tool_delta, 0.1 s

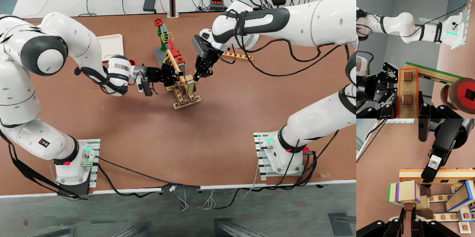R 80 795 550, -45 82 -34, -30 21 93, 13. L 7 802 560, 98 -9 -15, 6 98 -19, 32. Camera 1030, -1 92 39, 100 1 0

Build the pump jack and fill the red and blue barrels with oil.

R509499504500500500488 L498500505500500500468
